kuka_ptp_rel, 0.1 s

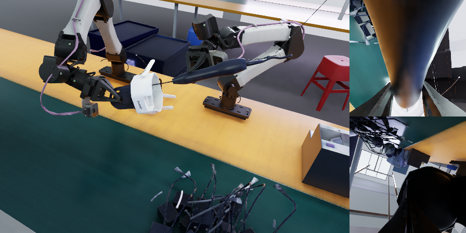R joints 18 120 88 -30 -72 98, 382 10 185, -15 95 -27, -90 -24 -37, 3. L joints -53 35 29 -18 -54 -94, 236 192 253, 97 6 -25, 25 -27 93, 35. Camera 881 421 580, -75 -32 -58, -44 90 7

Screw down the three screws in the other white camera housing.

R: PTP_REL {A1 -0.01, A2 -0.09, A3 -0.25, A4 0.20, A5 0.01, A6 0.00}
R: GRIP(0.0)
L: PTP_REL {A1 0.10, A2 0.63, A3 0.04, A4 0.36, A5 0.10, A6 -0.24}
L: GRIP(0.0)
